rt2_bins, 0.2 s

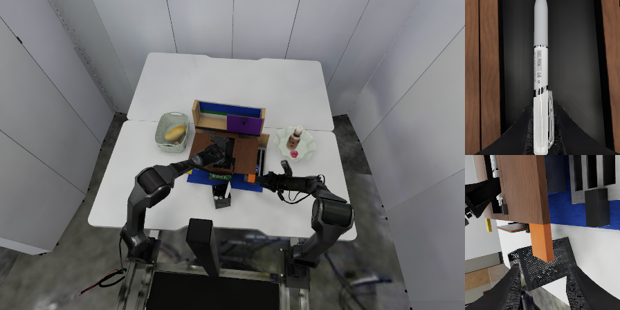R 288 -150 141, 21 84 -50, -12 -49 -86, 33. L 393 37 119, 43 -4 -90, -9 -100 1, 14. Camera -158 -44 1065, 52 3 -85, 9 -100 3

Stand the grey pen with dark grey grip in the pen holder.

0 128 128 128 128 128 128 168 128 128 141 128 128 128 255
